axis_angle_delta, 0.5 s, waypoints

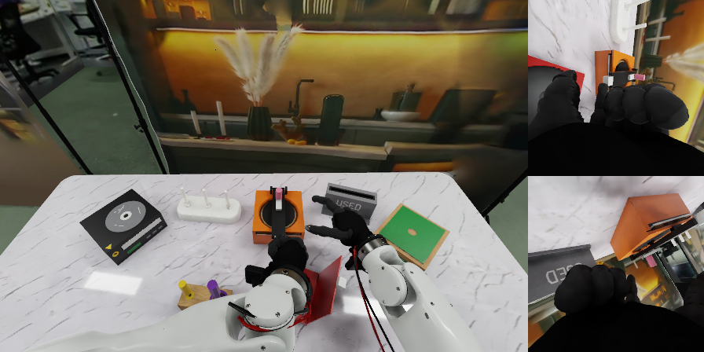R 473 -175 104, 28 91 -29, -94 32 8, 93, tips -48 -89 191, -42 -211 198, 10 -130 121, 20 -128 110, 29 -125 98. L 368 -43 115, 36 53 -76, 85 -52 5, 47, tips -53 130 183, -50 195 185, -16 137 116, -2 136 108, 9 134 100. Camera 74 -30 702, 71 1 -71, -1 -100 -2

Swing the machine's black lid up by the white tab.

left position: 2.3 -0.1 -4.3; rotation: 0.96 -0.05 -0.29 5.4; gripper: 4.5; thumb: -0.1 -0.1 0.0; index: -0.1 0.1 0.0
